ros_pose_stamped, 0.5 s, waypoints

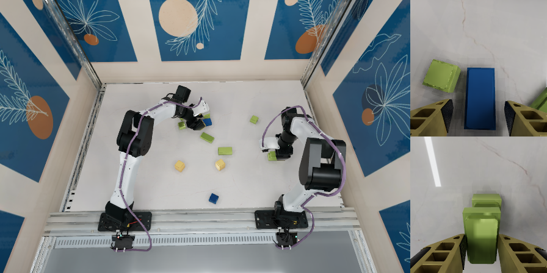R 268 -335 50, -2 0 -100, 100 -2 -2, 31. L 465 2 29, 16 -63 -76, -97 -25 1, 55. Camera -176 -5 939, 52 -1 -86, -2 -100 0
right_pose: {position: {x: 0.2677, y: -0.3350, z: 0.0503}, orientation: {x: -0.713, y: -0.701, z: 0.006, w: 0.006}}
right_gripper: {position: 0.0311}
left_pose: {position: {x: 0.4646, y: 0.0023, z: 0.0291}, orientation: {x: 0.742, y: -0.575, z: 0.271, w: 0.214}}
left_gripper: {position: 0.0546}

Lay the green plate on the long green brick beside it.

right_pose: {position: {x: 0.2721, y: -0.3336, z: 0.0418}, orientation: {x: -0.712, y: -0.702, z: -0.001, w: 0.006}}
right_gripper: {position: 0.0265}
left_pose: {position: {x: 0.4622, y: 0.0041, z: 0.0159}, orientation: {x: 0.742, y: -0.576, z: 0.269, w: 0.211}}
left_gripper: {position: 0.0543}
